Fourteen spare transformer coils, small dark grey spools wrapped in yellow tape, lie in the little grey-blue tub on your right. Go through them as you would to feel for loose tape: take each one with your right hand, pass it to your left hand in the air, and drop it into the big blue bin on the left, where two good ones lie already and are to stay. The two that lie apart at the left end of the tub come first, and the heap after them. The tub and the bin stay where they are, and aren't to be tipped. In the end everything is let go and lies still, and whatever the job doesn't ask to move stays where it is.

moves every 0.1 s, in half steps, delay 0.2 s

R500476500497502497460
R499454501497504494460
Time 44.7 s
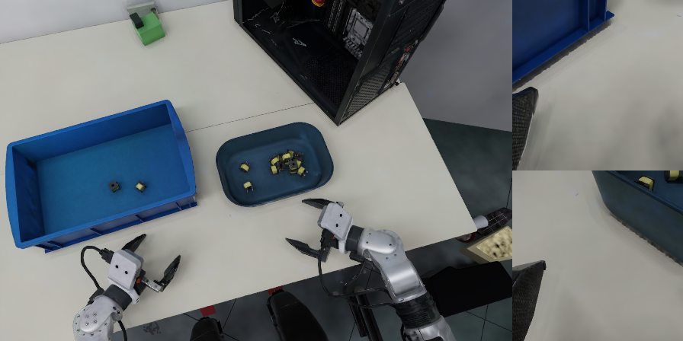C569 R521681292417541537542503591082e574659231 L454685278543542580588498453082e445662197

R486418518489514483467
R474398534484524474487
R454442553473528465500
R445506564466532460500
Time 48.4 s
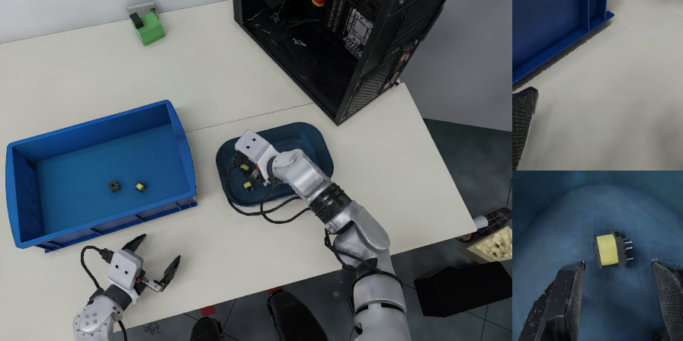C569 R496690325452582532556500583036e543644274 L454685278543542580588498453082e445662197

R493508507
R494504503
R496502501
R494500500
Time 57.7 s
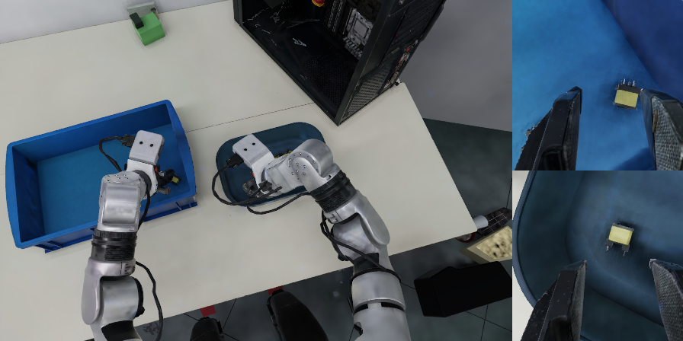C569 R499682312468593519574512567034e541638276 L452678317513584553597501476032e449639252

R487544509
R494530511
R495520510
R498510507
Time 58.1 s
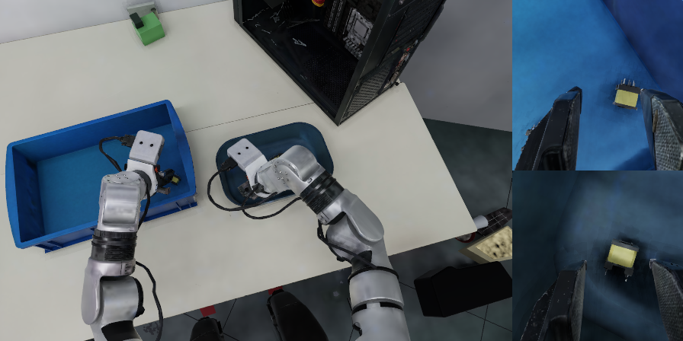C569 R497690313469593518573511567034e539637277 L452678317513584553597501476032e449639252

R498506507
R500504503
hold
hold
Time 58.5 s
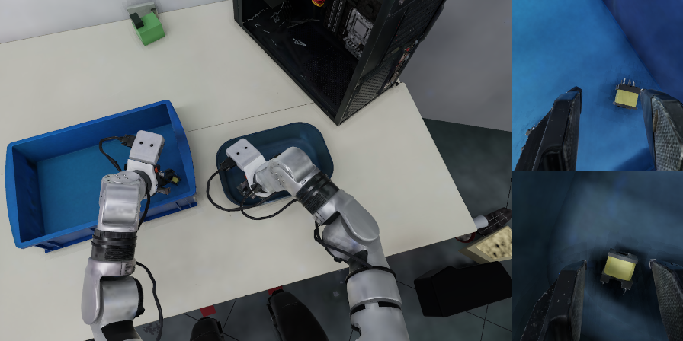C569 R496691314469593519574511567034e537638276 L452678317513584553597501476032e449639252

hold
hold
hold
R500502500500500500466
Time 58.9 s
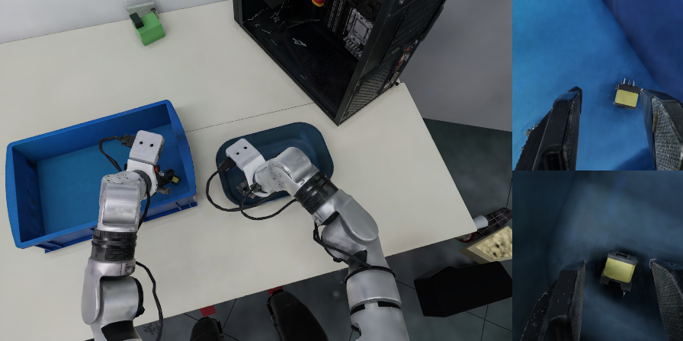C569 R496691314470593519574510567034e537637276 L452678317513584553597501476032e449639252

R500502500500500500466
R500502500499500499480
R500502500499500499487
R500502500500500500487
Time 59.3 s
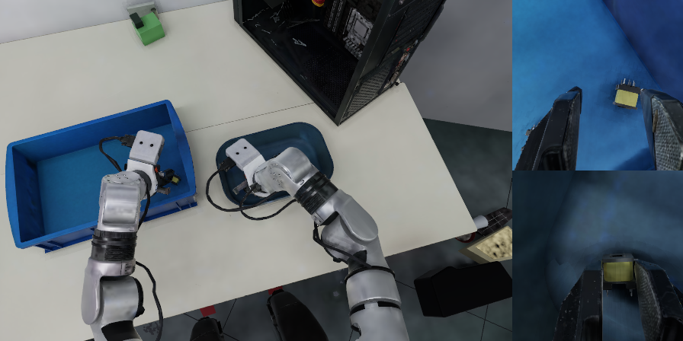C569 R496692315470593519573510567014e537638276 L452678317513584553597501476032e449639252

R501498501500500500487
hold
hold
hold
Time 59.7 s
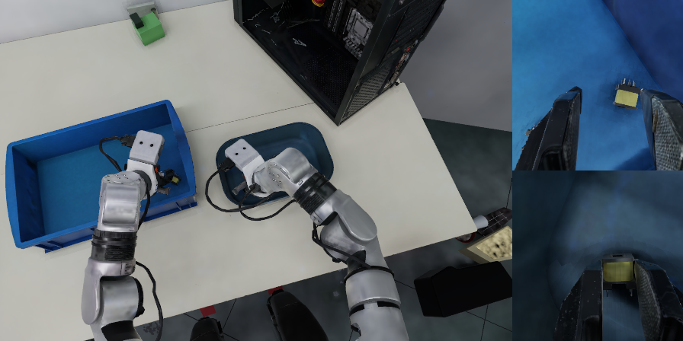C569 R496692314470593519573510567014e537637276 L452678317513584553597501476032e449639252

hold
R501484501504496502490 L502482496500502494500
R504470504507490502490 L503464492500502489500
R503446503521472505490 L523442481500508470500
R499432499528458507490 L544428474499512455500
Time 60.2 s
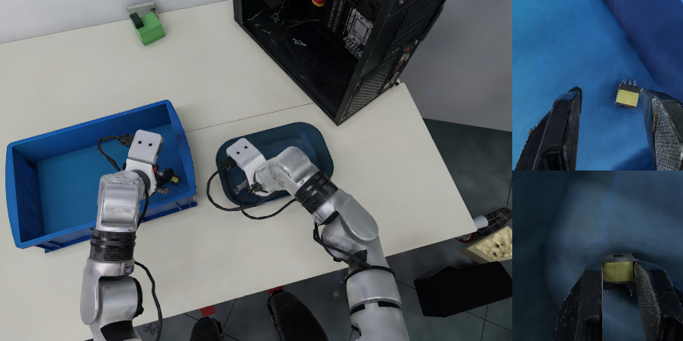C569 R497690315470593520573509568014e538637277 L452676317513584553597500476032e448638252

R493428493542440510490 L562436470501514442500
R485436484548430511490 L579450468500516435500
R485442487555426512490 L585466468500518432500
R478450482555422512490 L585470468500516432500
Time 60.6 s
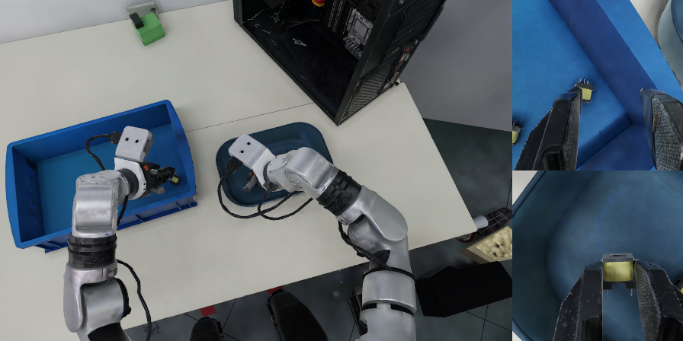C569 R498680316462589527558500582014e547634277 L457667313532579552594481471032e445635250

R477452483556422514490 L589474473503516432500
R475450485557420515490 L596470474503518429500
R475452488553428514490 L590476486503516438500
R474454486549434512490 L582484495502512446500
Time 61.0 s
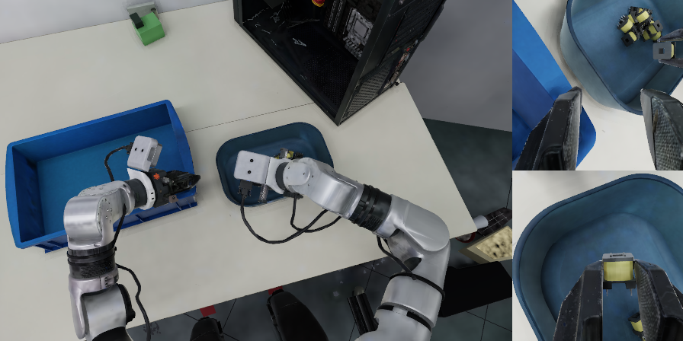C569 R496670313440574531513471595014e560630273 L473662308568557547573443463032e445642248

R478466491535452509490 L562494503503508462500e516520499
R483474494525468507490 L541498506501504475500e508508500
R490486498513484505490 L522500504501502486500
R494492500507494505490 L511500500499502493500
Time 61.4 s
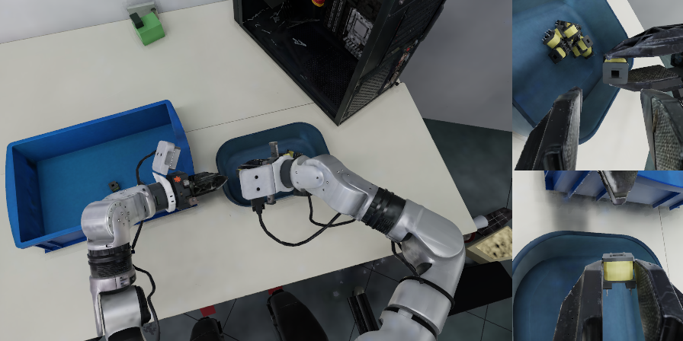C569 R492663311426563524483448583014e564630271 L486660307583535543553426457032e449647248

R498496504 L509496498500502494500
R500498503 L507498496
R498496504 L507496496
R498496504 L507496496
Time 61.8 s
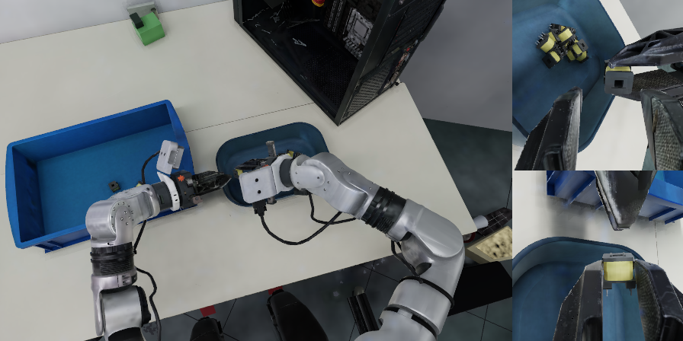C569 R491662310424561522479444580014e564630271 L487661308584533542551425458032e449647248

R498494504 L504498496
R500494503
R500496503
hold
